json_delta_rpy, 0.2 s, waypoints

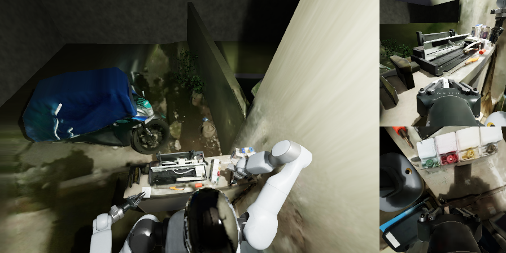R 333 -309 32, 0 0 -100, 87 -49 0, 13. L 271 356 37, 66 -66 -35, -71 -71 0, 14. Camera -46 65 1226, 62 -4 -79, -3 -100 3

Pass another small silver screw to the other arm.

{"right": {"position": {"x": -0.5, "y": -0.7, "z": -0.8}, "rotation": {"roll": 0.3, "pitch": 0.1, "yaw": 0.5}, "grip": 0.12}, "left": {"position": {"x": -2.0, "y": 0.1, "z": 6.0}, "rotation": {"roll": -0.5, "pitch": -0.6, "yaw": -0.1}, "grip": 0.15}}
